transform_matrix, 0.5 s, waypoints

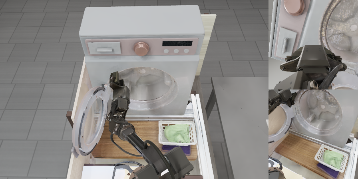R 286 87 346, 100 3 5, 5 -33 -94, 37. Camera -201 -1 927, 60 5 -80, 3 -100 -4
matrix: 0.014 0.053 0.998 0.286 -0.944 -0.330 0.031 0.087 0.331 -0.943 0.045 0.346; gripper: 0.037

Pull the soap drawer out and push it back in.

matrix: 0.002 -0.011 1.000 0.307 -1.000 -0.005 0.002 0.121 0.005 -1.000 -0.011 0.423; gripper: 0.036
